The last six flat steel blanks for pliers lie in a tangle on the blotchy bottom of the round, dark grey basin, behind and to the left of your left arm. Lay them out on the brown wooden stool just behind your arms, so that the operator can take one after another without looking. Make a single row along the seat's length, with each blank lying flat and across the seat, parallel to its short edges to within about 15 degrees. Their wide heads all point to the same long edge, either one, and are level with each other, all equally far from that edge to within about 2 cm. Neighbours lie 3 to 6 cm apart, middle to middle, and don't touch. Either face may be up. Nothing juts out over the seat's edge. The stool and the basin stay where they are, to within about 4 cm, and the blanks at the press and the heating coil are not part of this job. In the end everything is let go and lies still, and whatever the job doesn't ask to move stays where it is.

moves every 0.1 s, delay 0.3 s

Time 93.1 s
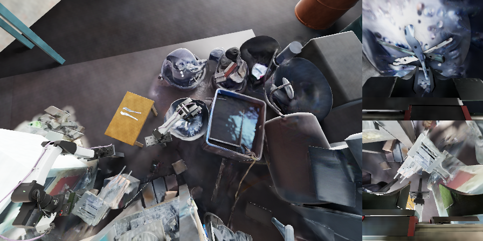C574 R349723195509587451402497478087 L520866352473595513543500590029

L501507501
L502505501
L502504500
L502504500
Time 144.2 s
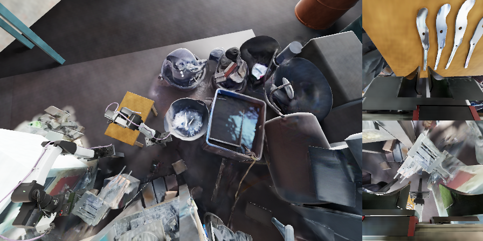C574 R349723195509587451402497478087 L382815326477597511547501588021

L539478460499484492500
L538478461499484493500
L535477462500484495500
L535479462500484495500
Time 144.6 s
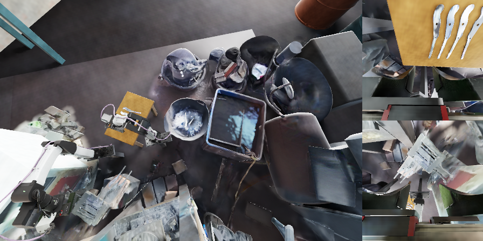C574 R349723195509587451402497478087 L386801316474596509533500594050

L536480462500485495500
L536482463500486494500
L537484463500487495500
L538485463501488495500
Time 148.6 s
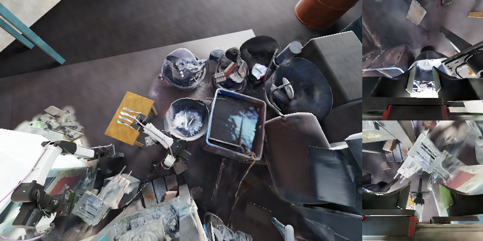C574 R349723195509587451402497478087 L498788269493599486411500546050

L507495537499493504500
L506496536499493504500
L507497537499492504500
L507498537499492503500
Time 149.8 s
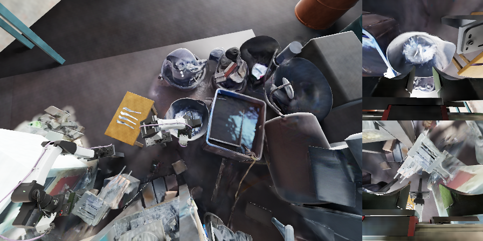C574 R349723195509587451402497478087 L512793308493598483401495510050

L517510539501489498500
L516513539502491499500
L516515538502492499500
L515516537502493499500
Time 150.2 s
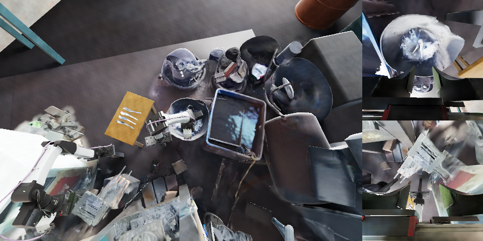C574 R349723195509587451402497478087 L518799322496598482400495496050

L514520535501496499500
L513523534
L512525532
L510529527
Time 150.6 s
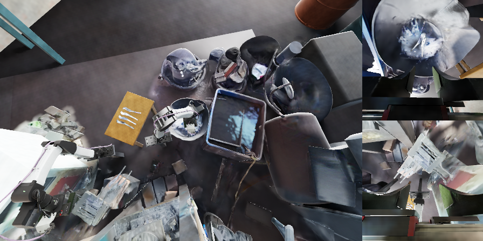C574 R349723195509587451402497478087 L522806331497598483401495489050

L509532522
L508533519
L508536516
L508537514
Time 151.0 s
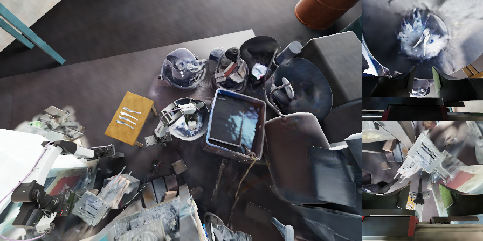C574 R349723195509587451402497478087 L525816339497598482401495488050

L507537511
L507538509
L506539508
L506540507
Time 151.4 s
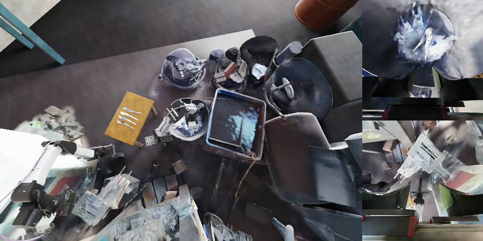C574 R349723195509587451402497478087 L526830342497598482401495489050

L507540506
L509539507
L509536507
L507525506
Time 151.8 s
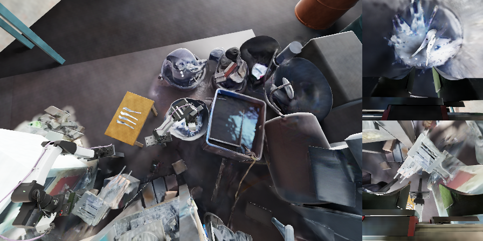C574 R349723195509587451402497478087 L527844342497598482401495489050

L506520505
L505517504
L503518503
L500517500
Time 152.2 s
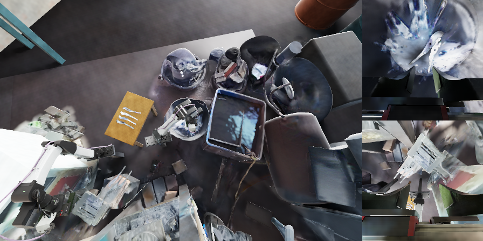C574 R349723195509587451402497478087 L528855343498598483401496489050

L499514499
L500511500
L501510500
L500510500
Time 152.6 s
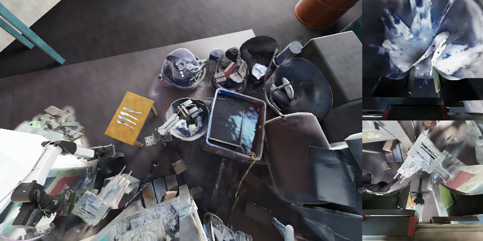C574 R349723195509587451402497478087 L529862344499599484401498489050

L499510499
L498509498
L498506498
L498504498
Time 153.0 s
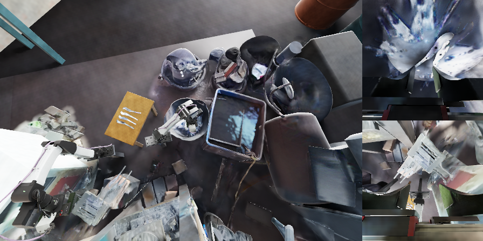C574 R349723195509587451402497478087 L530864345500599484401498489050

L498502499
L498501499
L497502498499498502500
L497502498499498502500
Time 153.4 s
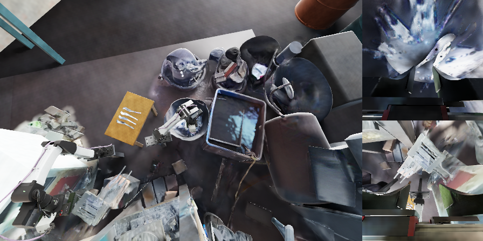C574 R349723195509587451402497478087 L530866344500599484401498489050

L496502498499498503500
L496501498499498502500
L496500497
L495500496
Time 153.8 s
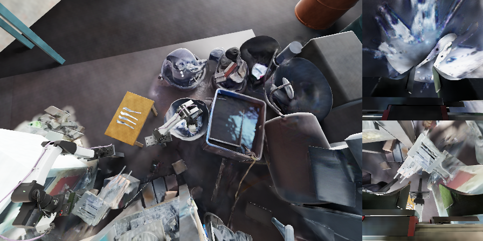C574 R349723195509587451402497478087 L530866345500599484401499489050

L495500497
L495499497
L496500497
L496500497
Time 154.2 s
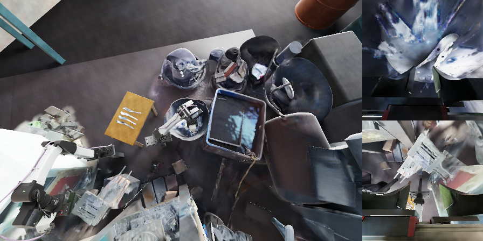C574 R349723195509587451402497478087 L531866345500599485401499488050

L497500498
L498499498
L498499499
hold
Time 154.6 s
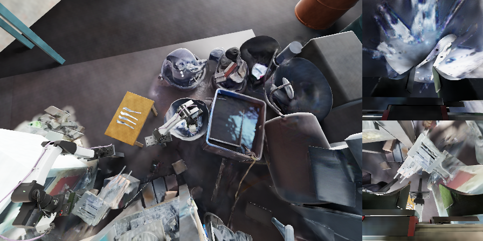C574 R349723195509587451402497478087 L530866345499599484401497487050

hold
hold
hold
hold
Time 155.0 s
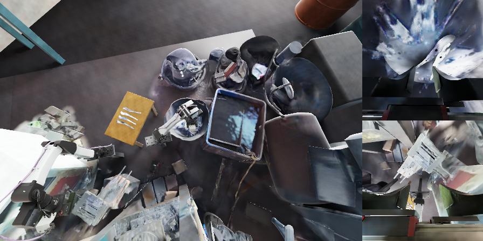C574 R349723195509587451402497478087 L530866344499599484401497487050

hold
L502499501
L504500504500500500506
L507502508500499500506
L509505511
L510508512501498499500
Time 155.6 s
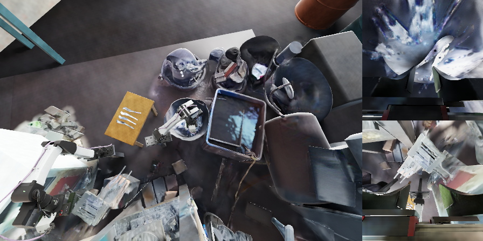C574 R349723195509587451402497478087 L529866344498599483401496487051

L505512508
L501511504
L500509503
L501505504
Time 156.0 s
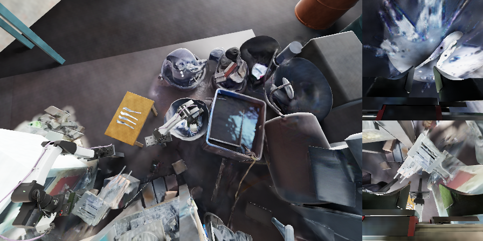C574 R349723195509587451402497478087 L532866346500599484401498487056

L501504504
L500504504
L500505504
L500504503
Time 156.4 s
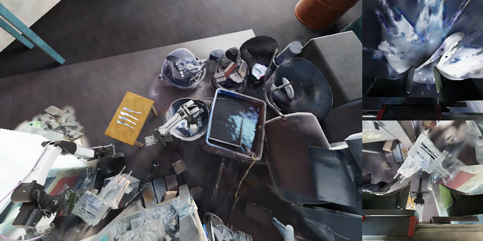C574 R349723195509587451402497478087 L532868346499599484401497487056

L499503502
hold
L500502501
L501504501
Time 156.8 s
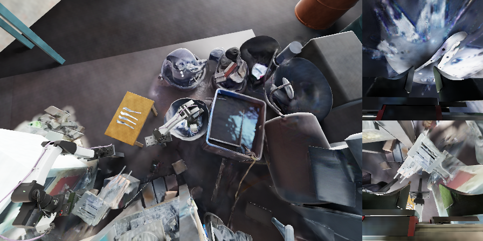C574 R349723195509587451402497478087 L533869347499599484401497487056

L500505500
L500506500
L501505501
L502505502
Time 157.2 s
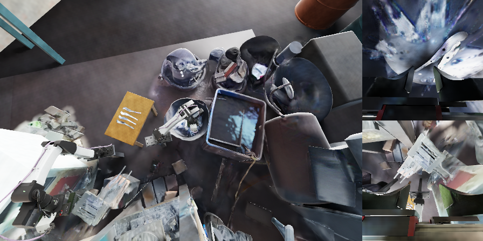C574 R349723195509587451402497478087 L532870347499599483401496486056

L502505502
L502505502
L503505502
L503505502
